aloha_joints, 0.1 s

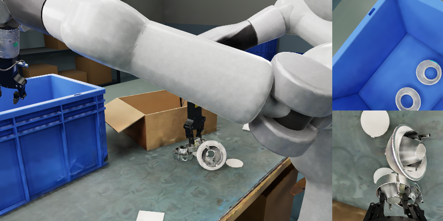R joints 116 3 -129 -75 16 -39 62, 429 -10 70, 1 -9 -100, -17 98 -9, 31. L joints -117 37 126 -27 -44 33 -69, 634 483 262, 47 2 -88, -58 -75 -32, 37. Camera -195 628 479, 73 -60 -33, -63 -77 0
[-2.034, 0.640, 2.198, -0.479, -0.774, 0.576, -1.202, 0.54, 2.028, 0.059, -2.248, -1.310, 0.275, -0.684, 1.083, 0.45]

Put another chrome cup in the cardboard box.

[-2.034, 0.640, 2.198, -0.479, -0.774, 0.576, -1.202, 0.55, 2.055, 0.065, -2.240, -1.310, 0.306, -0.697, 1.108, 0.00]
